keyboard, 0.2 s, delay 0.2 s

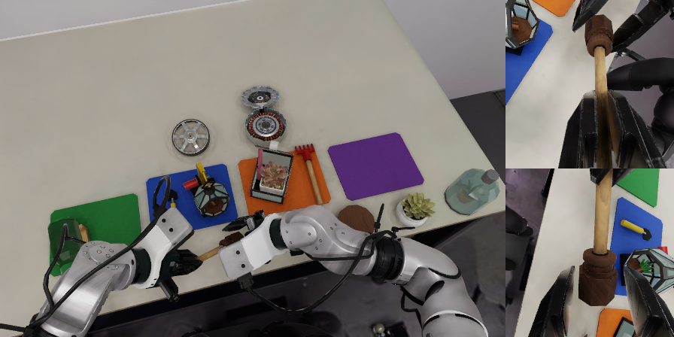R -36 627 198, -73 68 9, -35 -49 80, 44. L -95 596 155, 59 77 26, 62 -23 -75, 9. Camera 712, 0 88 48, 100 0 0

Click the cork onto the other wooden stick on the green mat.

R> d13 r11 s2 L> x9
